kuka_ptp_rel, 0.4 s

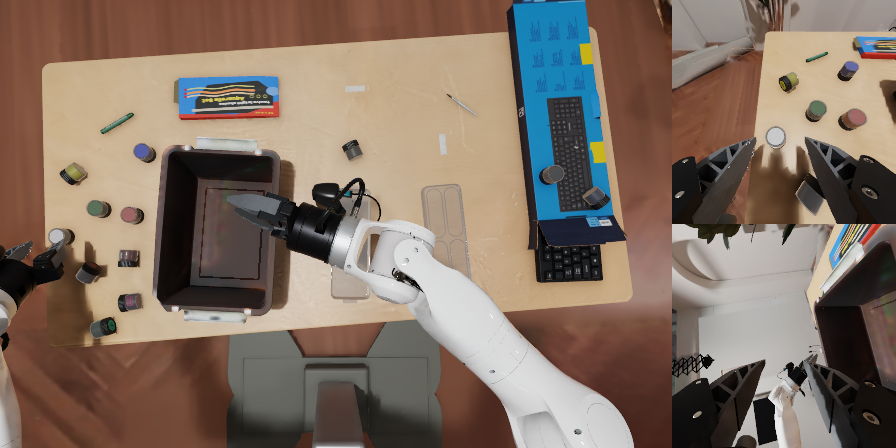R joints -39 -67 26 -76 153 24 -9, 519 156 250, 33 94 -12, -20 -6 -98, 49. L joints 85 -41 -100 -72 -26 50 -26, 474 546 80, 60 4 -80, 6 -100 0, 55. Camera 444 18 875, 9 -1 -100, 0 -100 1

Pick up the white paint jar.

R: PTP_REL {A1 -4.96, A2 -3.82, A3 1.31, A4 4.55, A5 -3.06, A6 1.81, A7 13.04}
R: GRIP(50.1)
L: PTP_REL {A1 0.08, A2 0.33, A3 0.33, A4 -0.01, A5 -0.80, A6 -0.11, A7 0.42}
L: GRIP(53.8)
